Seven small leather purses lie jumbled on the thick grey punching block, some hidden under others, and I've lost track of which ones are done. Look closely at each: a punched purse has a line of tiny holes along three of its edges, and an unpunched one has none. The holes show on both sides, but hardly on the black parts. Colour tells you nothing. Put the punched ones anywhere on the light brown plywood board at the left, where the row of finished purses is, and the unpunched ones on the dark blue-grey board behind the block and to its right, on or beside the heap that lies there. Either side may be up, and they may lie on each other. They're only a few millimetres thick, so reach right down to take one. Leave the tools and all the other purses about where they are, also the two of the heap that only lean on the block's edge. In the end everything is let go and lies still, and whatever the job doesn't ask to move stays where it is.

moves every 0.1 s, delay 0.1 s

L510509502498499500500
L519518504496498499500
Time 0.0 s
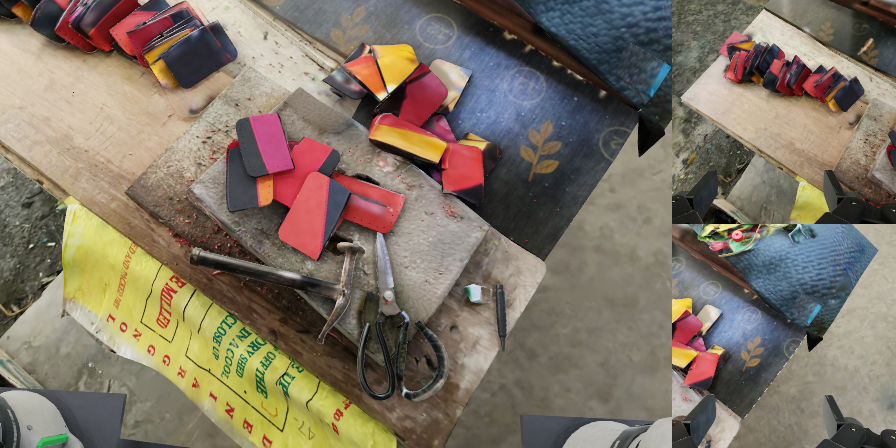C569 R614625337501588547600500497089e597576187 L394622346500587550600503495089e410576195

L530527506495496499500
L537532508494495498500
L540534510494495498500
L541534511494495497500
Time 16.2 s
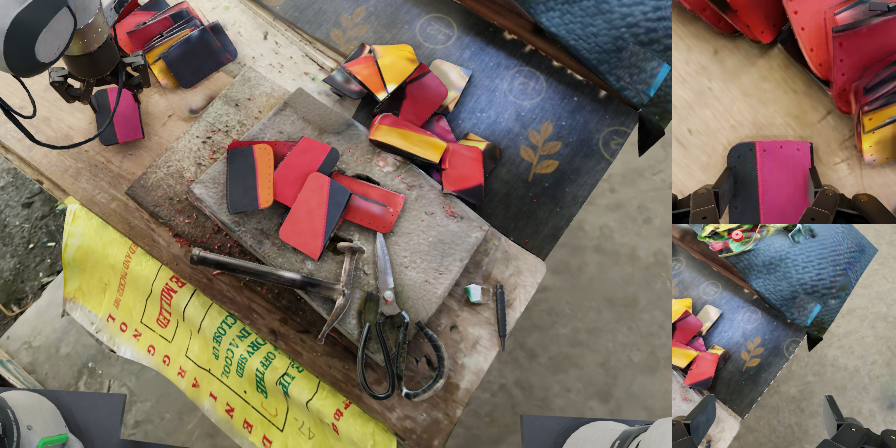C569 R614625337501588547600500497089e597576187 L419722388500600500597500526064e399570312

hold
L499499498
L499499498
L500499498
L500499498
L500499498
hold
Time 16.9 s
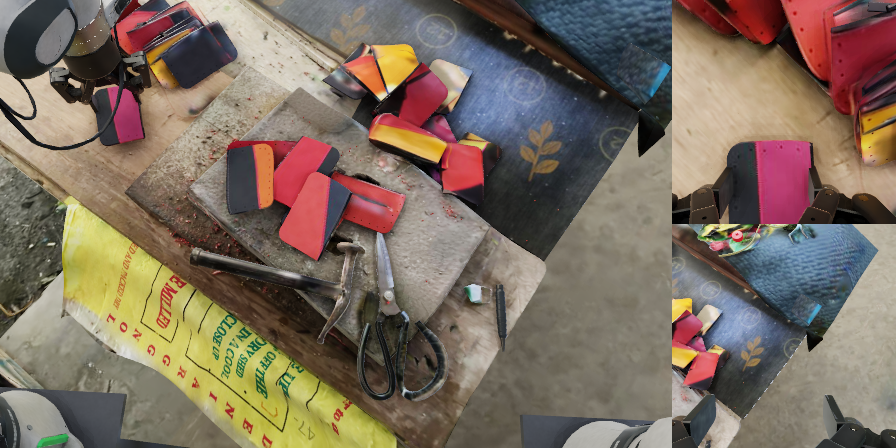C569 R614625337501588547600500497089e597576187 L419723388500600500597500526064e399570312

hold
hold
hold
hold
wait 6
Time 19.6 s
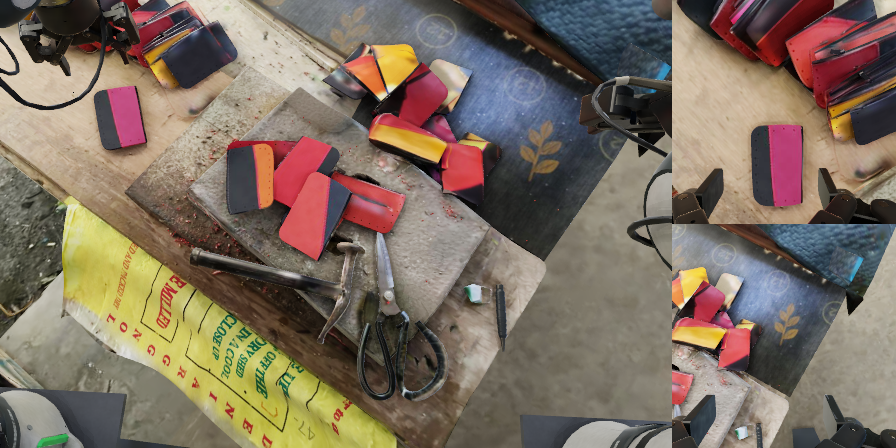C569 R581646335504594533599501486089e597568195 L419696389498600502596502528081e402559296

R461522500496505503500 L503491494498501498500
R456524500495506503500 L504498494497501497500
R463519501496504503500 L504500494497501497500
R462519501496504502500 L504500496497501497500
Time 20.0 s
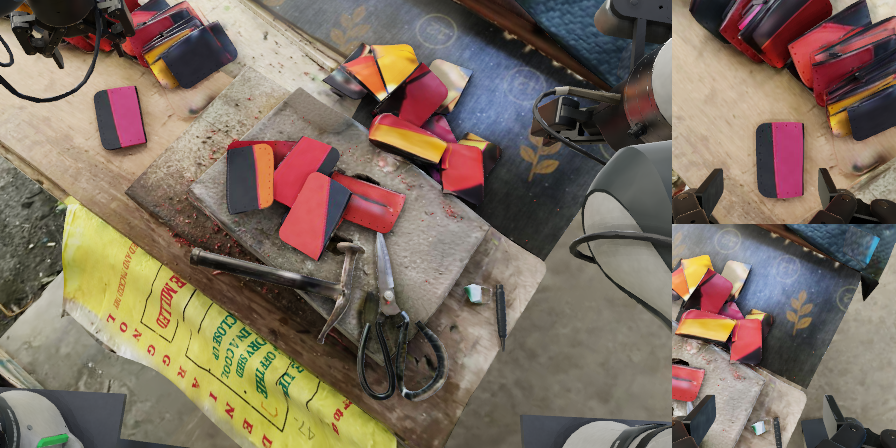C569 R572652334505596529598501482089e596564201 L418694389497600502596502527081e402557293

R459520501495505503500 L504500496497501497500
R454522501495505503500 L503500498498501497500
R461518501495504503500 L502499500
R460519501495504503495
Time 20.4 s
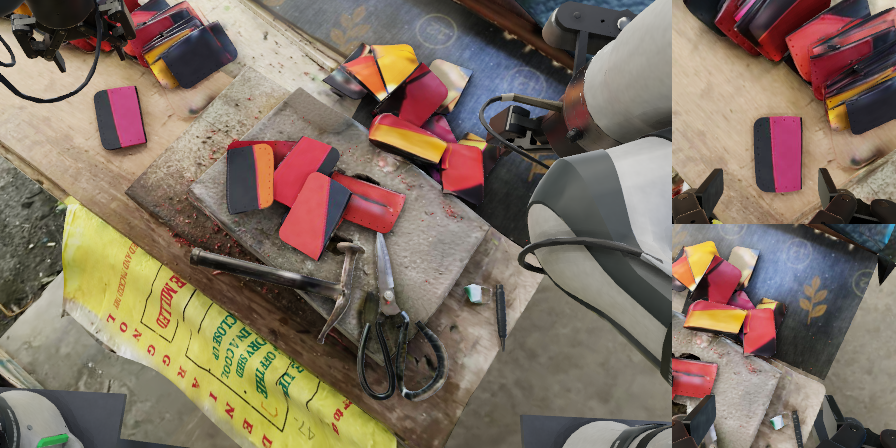C569 R562658334505597525598501478089e594559208 L419694387500600500596500527081e402557293

R458521501495505503495
R453523500494506503500 L501499502
R460519500495505503500 L501499502
R459520500495505503500
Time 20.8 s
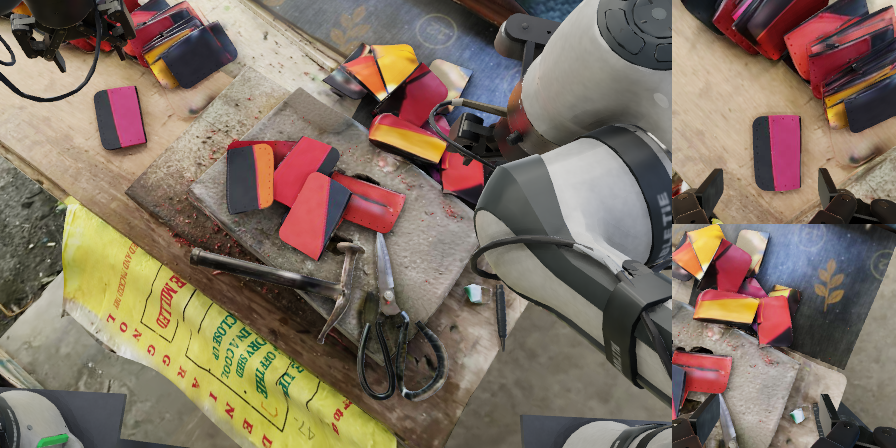C569 R552664333505598520597501475084e592555217 L419694388500600500596500526081e402557293

R458521501495505503500
R454524500494506503500
R462519501495505503500
R463521502495505503500
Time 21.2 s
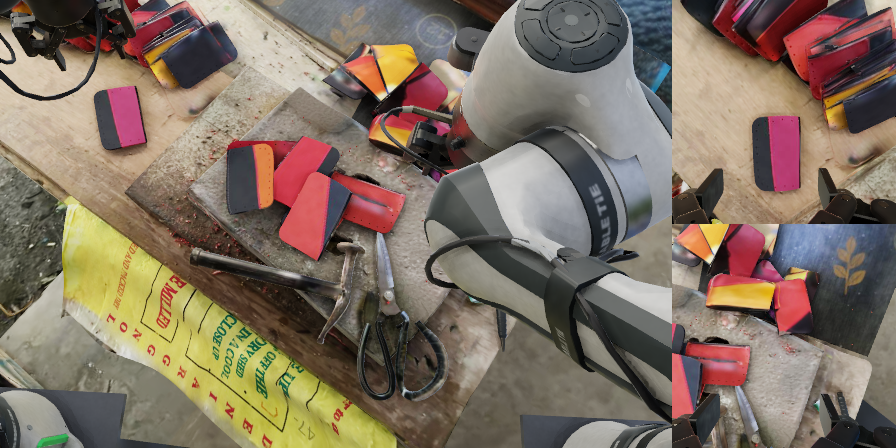C569 R541671332504599516596501471084e589552227 L419694388500600500596500526081e402557293

R462523504494506503500
R459526503494506503500
R466521504495505502500
R466523504495505501500
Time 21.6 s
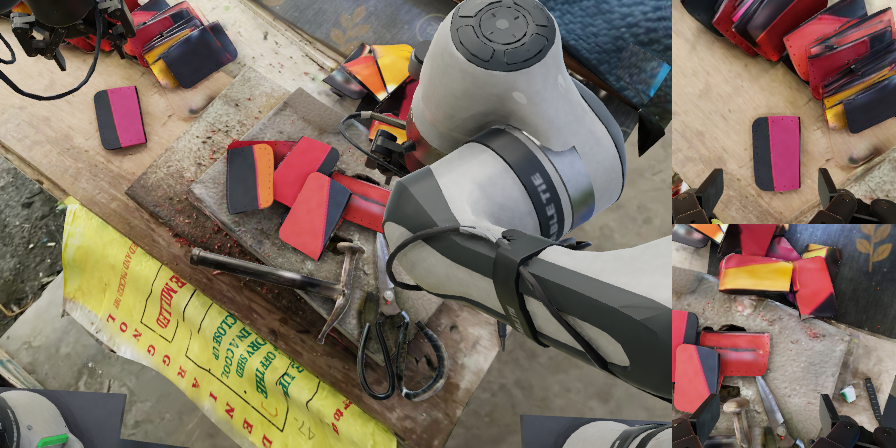C569 R531677331502599511594502467084e586550238 L419694388500600500596500526081e402557293

R465525505495505501500
R462528504495505501500
R468524504496504502500
R470523504496504502500
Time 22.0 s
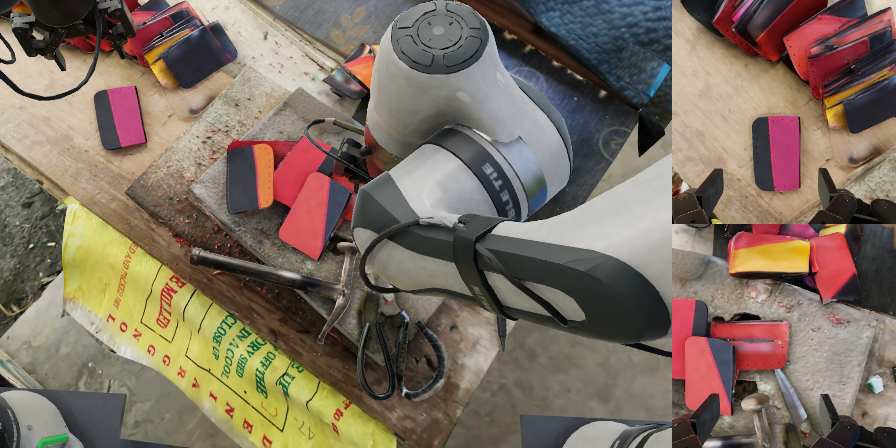C569 R522684331502600507593501464084e584550251 L419694388500600500596500526081e402557293

R474521504496504502500
R476519504496504501500
R479516504497504501500
R482513504498503501500
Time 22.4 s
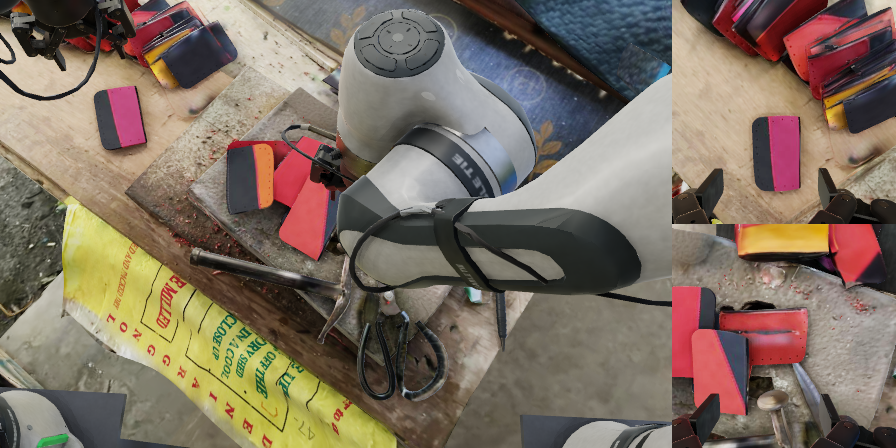C569 R516690331502600503592500461084e583551263 L419694388500600500596500526081e402557293

R485511504498503501500
R487509503499502501500
R488508503499502501500
R491506502
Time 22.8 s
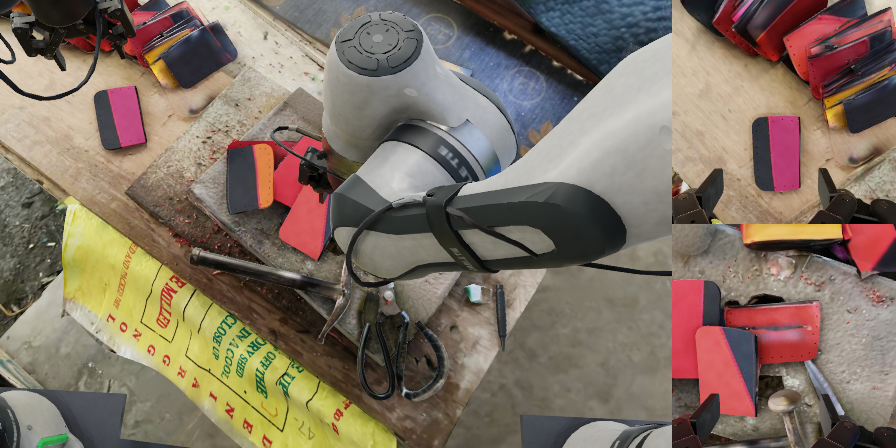C569 R513693331501600501592500460084e583552270 L419694388500600500596500526081e402557293

R491505502
R491505502500502501500
R492504502
R493504502
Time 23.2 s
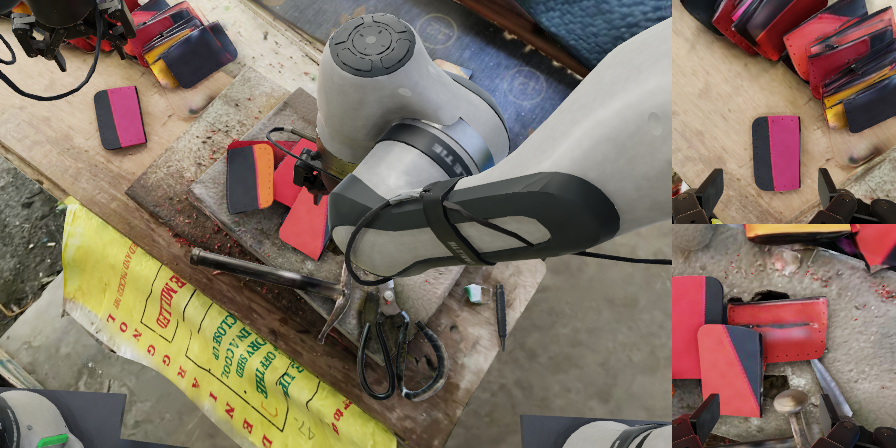C569 R511695331500600500591500459084e583553273 L419694388500600500596500526081e402557293

R494502502
R496501502
R496500502
R497499502
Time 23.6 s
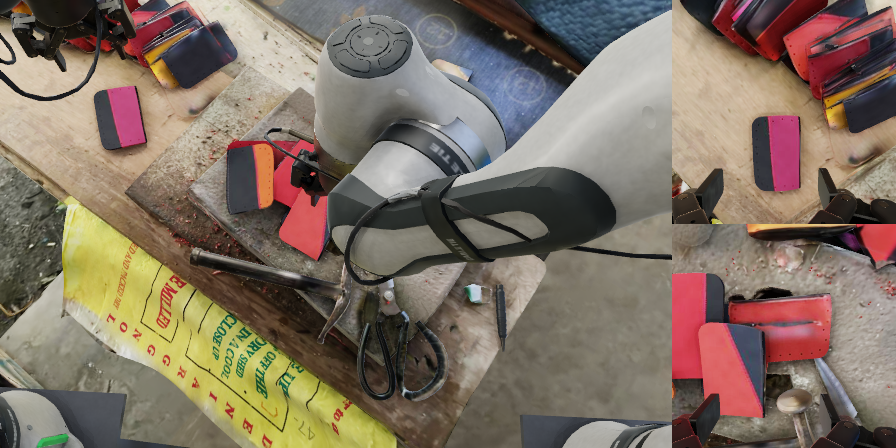C569 R511696331500600499591500459084e583554275 L419694388500600500596500526081e402557293

R497499502
R498499502
R498500501
hold
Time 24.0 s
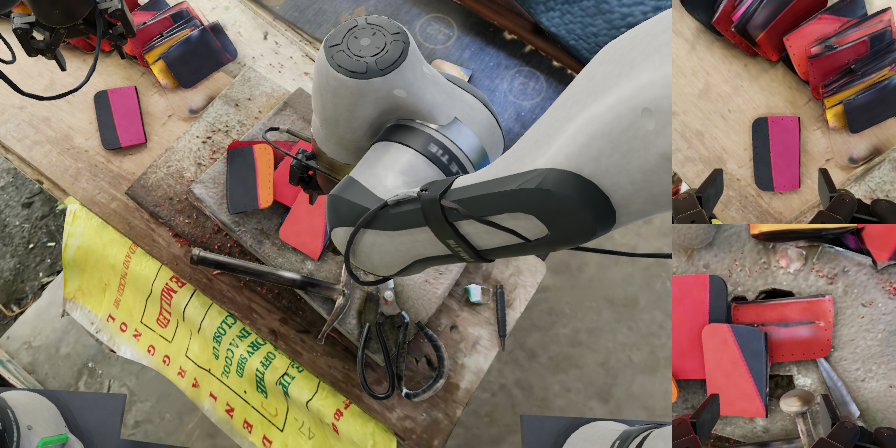C569 R510695331500600500591500458084e583554275 L419694388500600500596500526081e402557293

hold
hold
hold
hold
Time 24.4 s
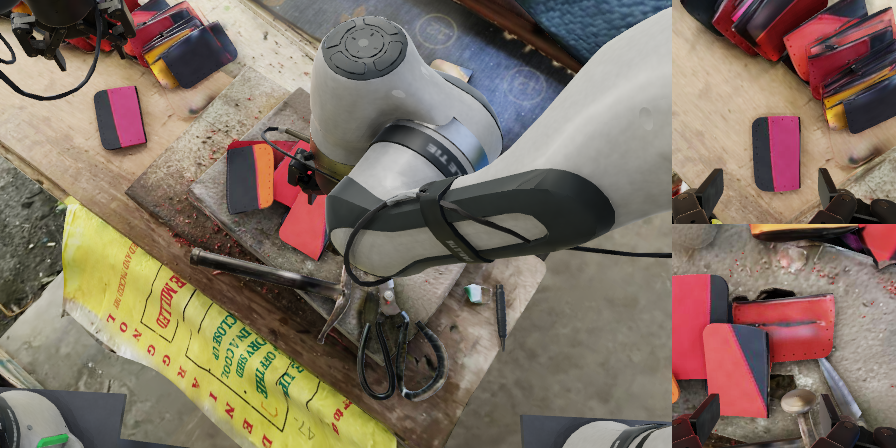C569 R510695332500600500591500458084e582554275 L419694388500600500596500526081e402557293

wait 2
R496504509502500499500
R492508517504500499500
R487512524506500499500
R484516526506500499500
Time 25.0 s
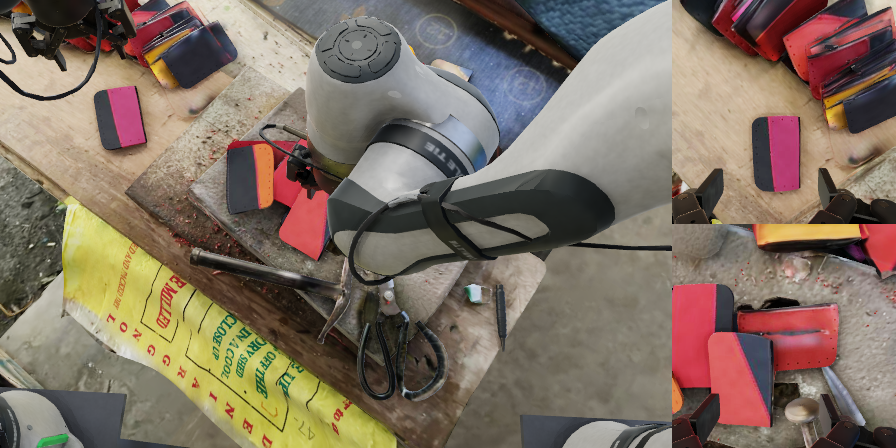C569 R509696336501600505591501459084e582555278 L419694388500600500596500526081e402557293

R487513518504501500500
R489515514503501500500
R491516512503501500500
R493516512503500499500
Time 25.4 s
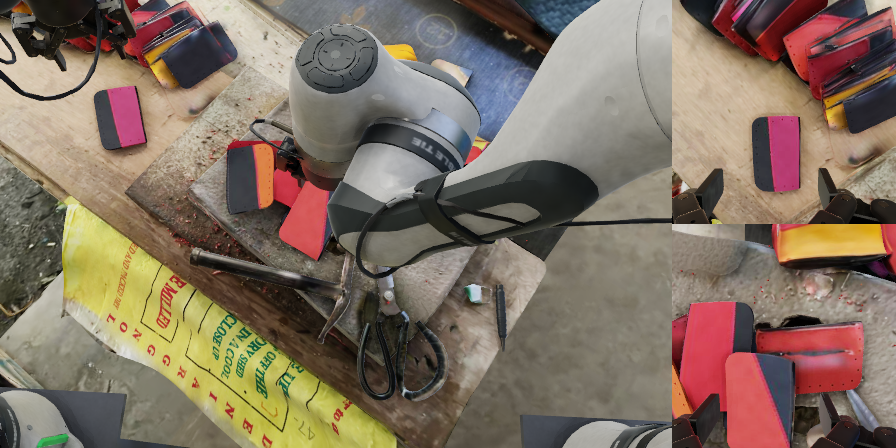C569 R506701341502599510591502458084e580559285 L419694388500600500596500526081e402557293

R494512508
R496511506
R497509504
R498509503
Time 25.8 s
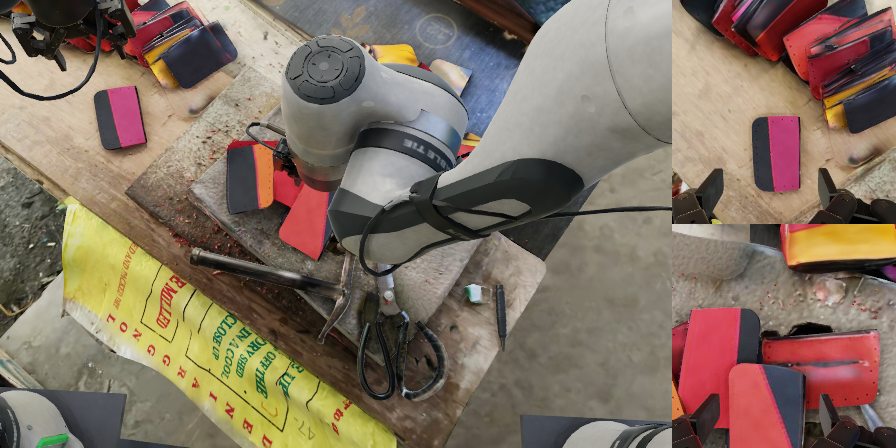C569 R505705343503599512591502459084e578561288 L419694388500600500596500526081e402557293

R498509502
R498510502
R498510502
R499508502
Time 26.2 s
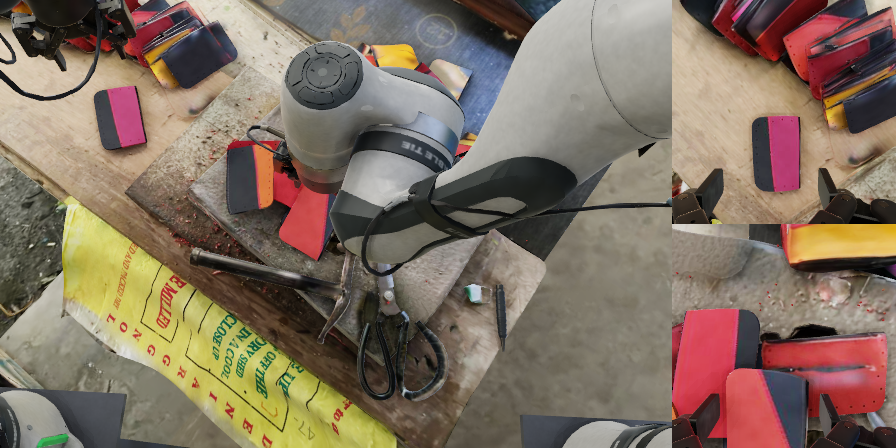C569 R505708343503599512591502459084e577563290 L419694388500600500596500526081e402557293

R499505502
R499502502
R498499501
R498498501
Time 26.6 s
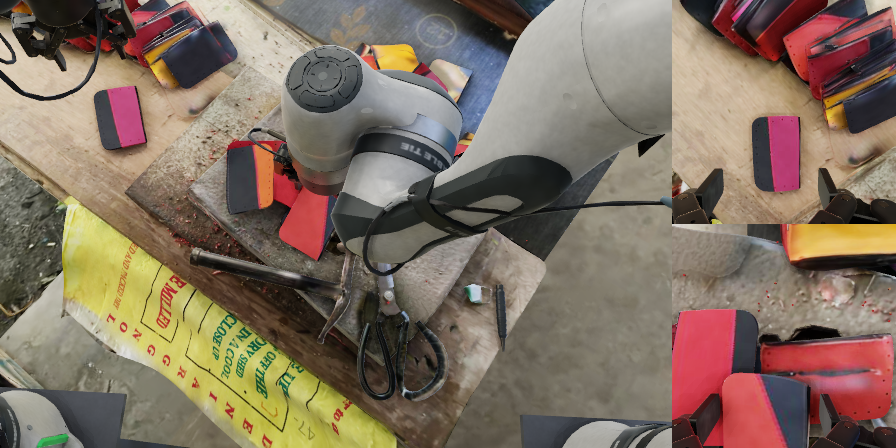C569 R505709344503599512591502459084e577564292 L419694388500600500596500526081e402557293

R499498500
hold
hold
hold
R500499500500501500461
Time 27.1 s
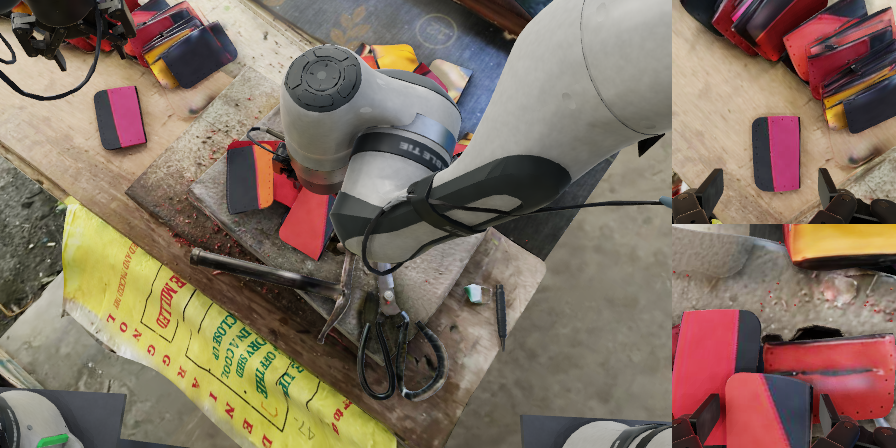C569 R504709344503599512591502459084e577564292 L419694388500600500596500526081e402557293

R501499500500500500461
R501499500500500500463
R501499500500500500474
R501499500500500500479
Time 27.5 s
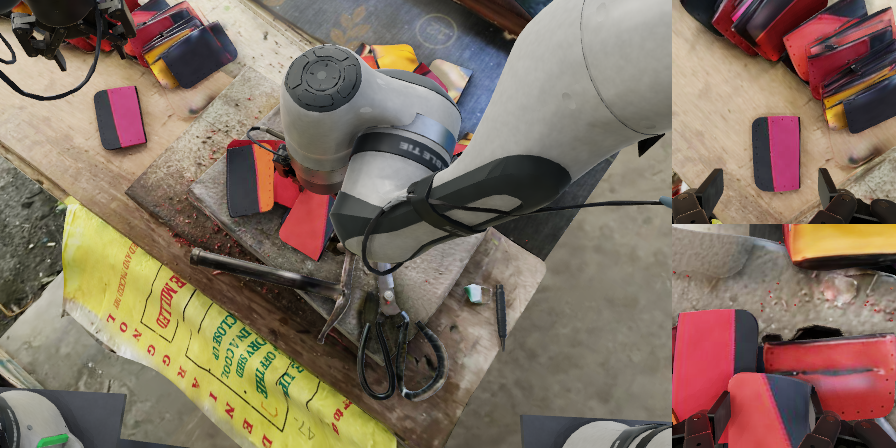C569 R504709344503599512591503458065e577564292 L419694388500600500596500526081e402557293

R501499500500500500480
R501499500500500500480
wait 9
R502486500
R503473500
R519462510
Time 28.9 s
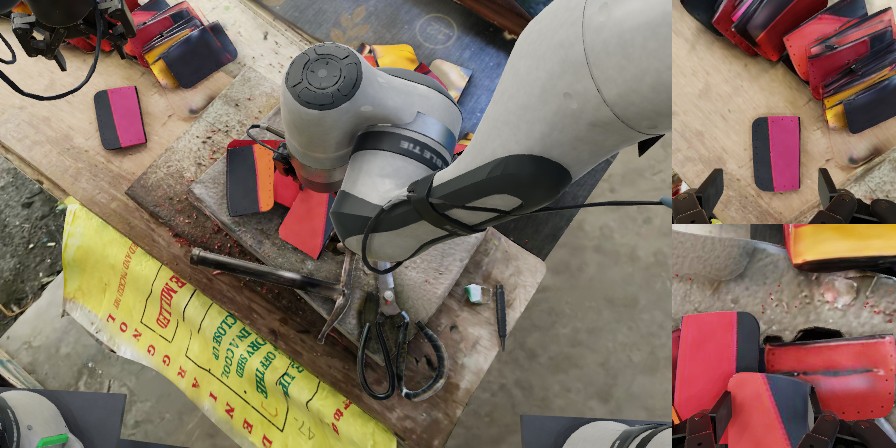C569 R504707345502599512590504458065e578562290 L419694388500600500596500527081e402557293

R537458518498499499490
R549468523
R553481523497499499490
R549493519497499499490
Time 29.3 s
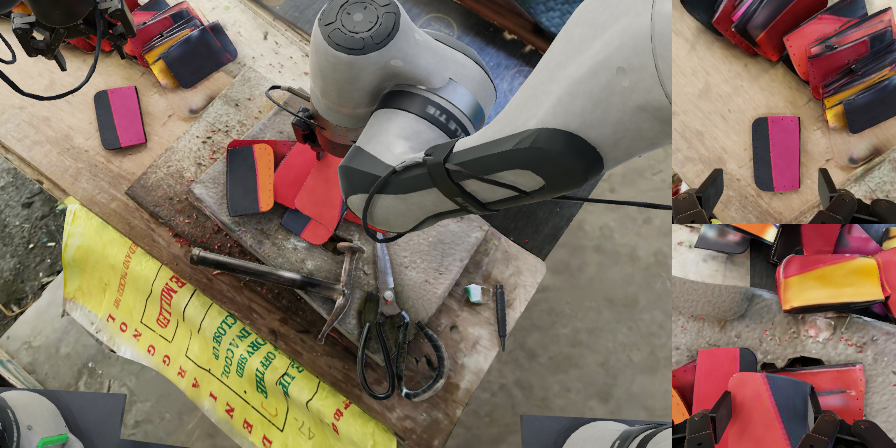C569 R515696354501599512590504457065e582558284 L419694388500600500596500527081e402557293

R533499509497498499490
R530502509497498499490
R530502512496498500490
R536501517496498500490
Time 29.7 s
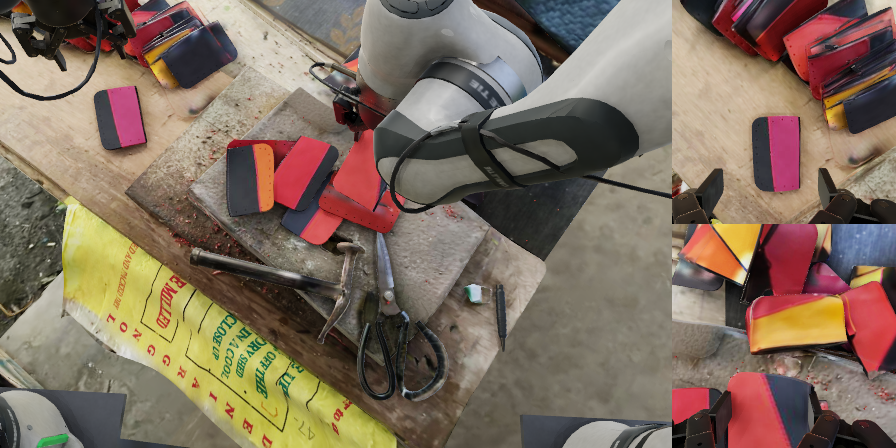C569 R525696359502599510590503457065e586557283 L419694388500600500596500527081e402557293

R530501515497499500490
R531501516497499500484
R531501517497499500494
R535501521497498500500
